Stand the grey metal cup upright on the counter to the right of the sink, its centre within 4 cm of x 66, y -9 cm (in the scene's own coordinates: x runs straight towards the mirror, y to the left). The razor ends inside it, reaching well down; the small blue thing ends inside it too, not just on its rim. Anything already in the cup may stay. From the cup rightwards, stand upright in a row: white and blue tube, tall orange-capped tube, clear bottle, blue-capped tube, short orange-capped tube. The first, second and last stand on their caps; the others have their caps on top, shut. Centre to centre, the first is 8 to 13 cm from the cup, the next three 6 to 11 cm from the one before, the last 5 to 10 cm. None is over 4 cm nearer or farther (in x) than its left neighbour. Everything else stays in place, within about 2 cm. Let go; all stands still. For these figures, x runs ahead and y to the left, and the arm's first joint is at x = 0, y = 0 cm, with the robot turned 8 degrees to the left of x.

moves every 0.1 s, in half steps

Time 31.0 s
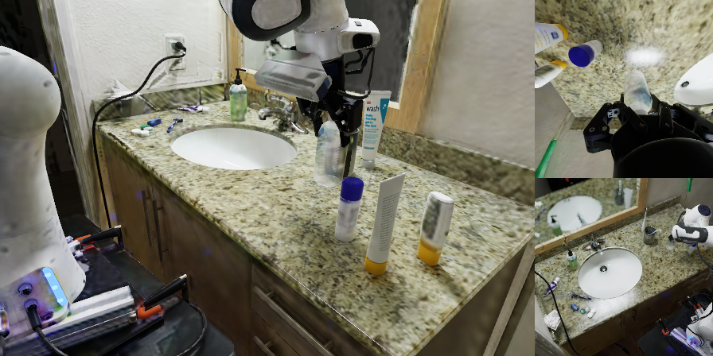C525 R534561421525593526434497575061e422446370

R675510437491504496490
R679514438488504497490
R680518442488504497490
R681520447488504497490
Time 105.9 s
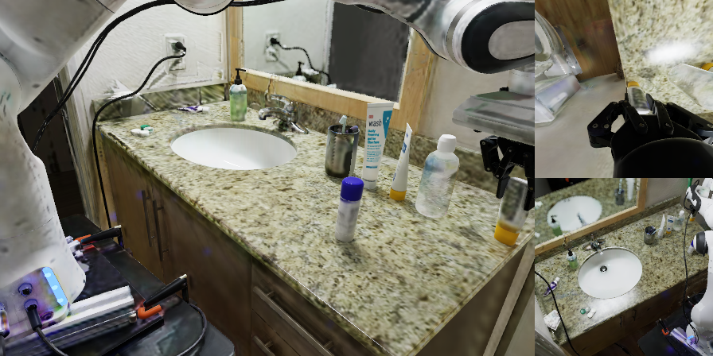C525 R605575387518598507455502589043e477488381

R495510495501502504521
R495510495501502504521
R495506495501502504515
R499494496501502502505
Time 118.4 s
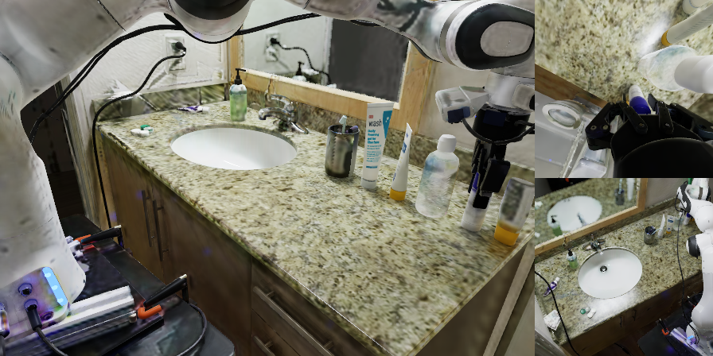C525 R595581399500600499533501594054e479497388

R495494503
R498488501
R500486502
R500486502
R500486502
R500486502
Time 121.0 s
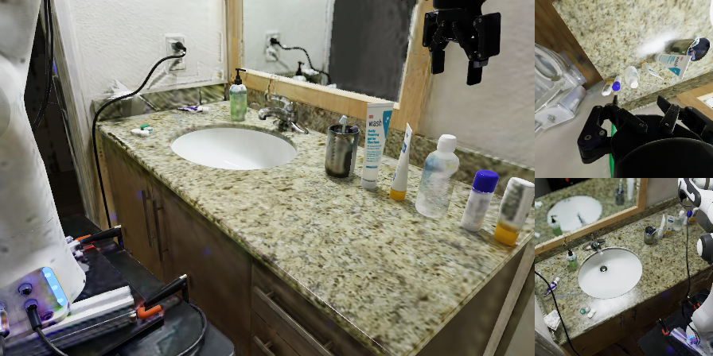C525 R578530410520598505478499597087e449459385

R495504486496494499500
R497502487496494499500
R497500487496494499500
R497500487497494497500
R499500487
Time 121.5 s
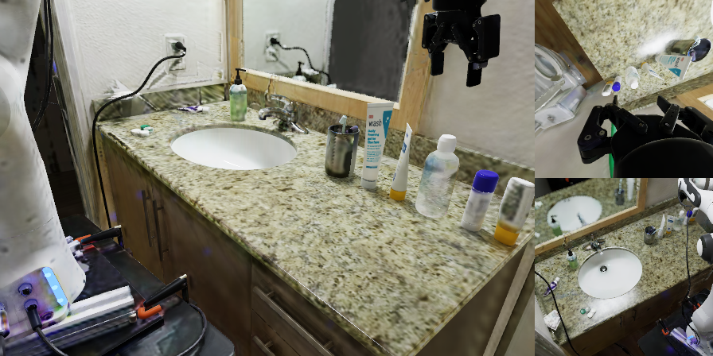C525 R578531410520598505477499597087e449459385

R497500489
R497498489
R497498489
R497498489
R497498487
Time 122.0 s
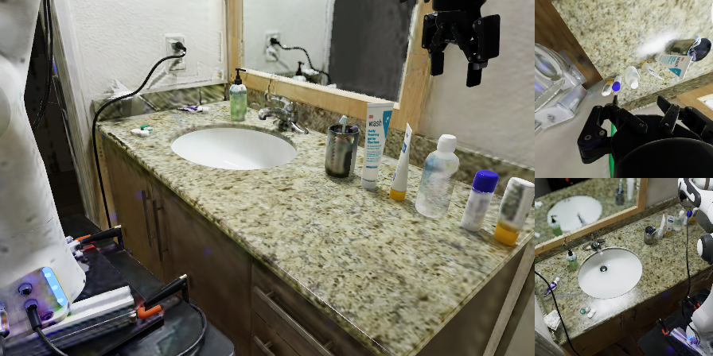C525 R578531410520598505477500597087e449459385

R497498487
R497498489
R496498491
R498500491
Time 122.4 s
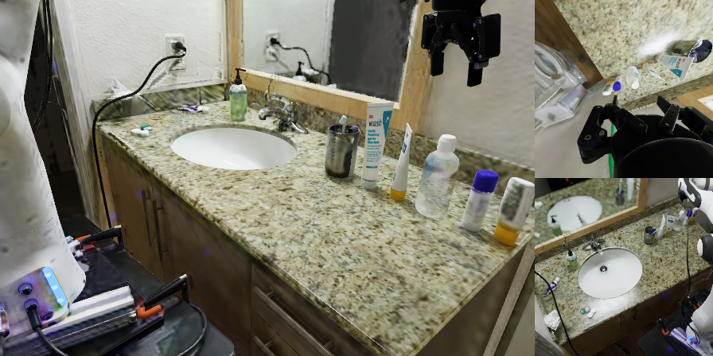C525 R578531409520598505476500597087e449458385

R498500493
R500500494
R500500494
R500500494
R500500494
R500500494
R500500494
R499498496
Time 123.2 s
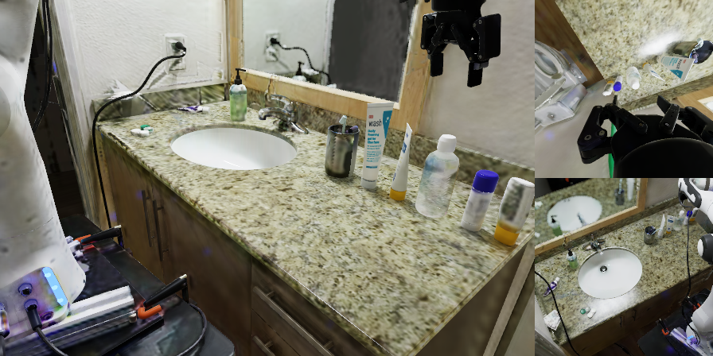C525 R578531409520598504475501597087e448458385

hold
hold
hold
hold
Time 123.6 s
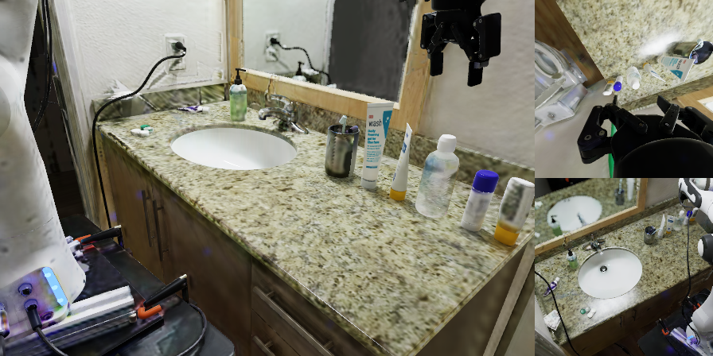C525 R578530409521598504475501597087e448458384

hold
hold
hold
hold
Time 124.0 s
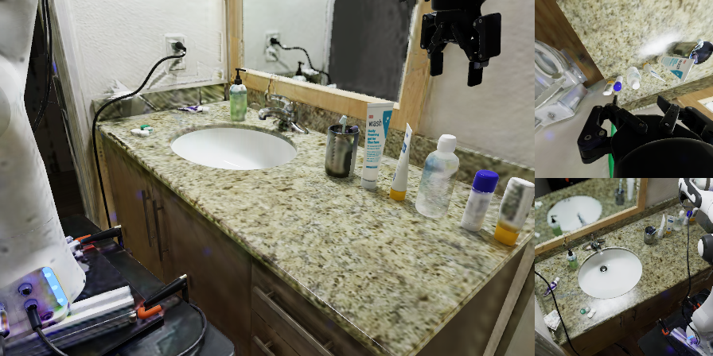C525 R578530409521598504475501597087e448458384

hold
hold
hold
hold
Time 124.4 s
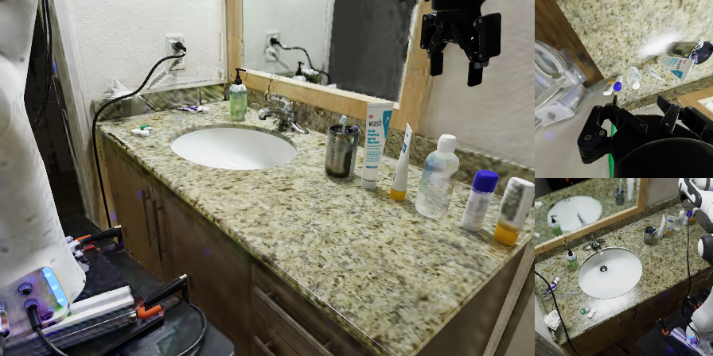C525 R578530409521598504475501597087e448458384

done
